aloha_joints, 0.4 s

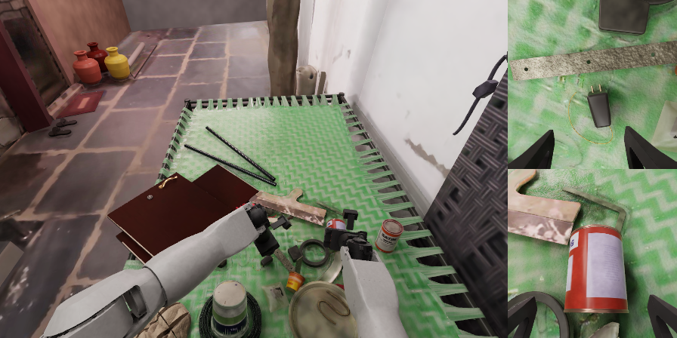R joints -5 3 -4 82 -2 -40 -7, 658 -247 103, 72 -11 -68, -16 -99 -1, 89. L joints 42 23 -67 -67 11 54 37, 624 21 85, 12 -21 -97, -89 -46 -1, 56. Torso joints -438. Base. Camera 155 62 886, 74 0 -68, 0 -100 0
[0.742, 0.393, -1.171, -1.177, 0.192, 0.949, 0.643, 0.62, -0.081, 0.057, -0.075, 1.437, -0.029, -0.691, -0.119, 0.99, -0.438, 0.000, 0.000, 0.000]

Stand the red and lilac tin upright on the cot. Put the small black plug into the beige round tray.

[0.744, 0.393, -1.193, -1.177, 0.219, 0.949, 0.634, 0.61, -0.081, 0.057, -0.075, 1.437, -0.029, -0.691, -0.119, 1.00, -0.438, 0.000, 0.000, -0.001]
